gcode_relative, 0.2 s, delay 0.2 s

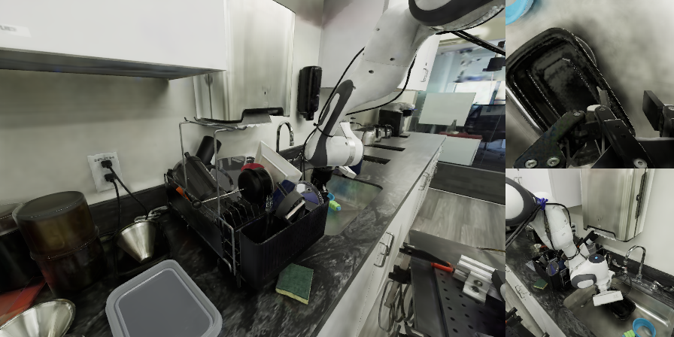R 516 -280 -13, 16 -10 -98, -60 78 -18, 38. Camera 305 480 402, 54 -77 -34, -82 -58 -1

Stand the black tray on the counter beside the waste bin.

G91 G1 X2.8 Y0.1 Z-8.0 A-2.6 B-1.6 C7.3 S37.7
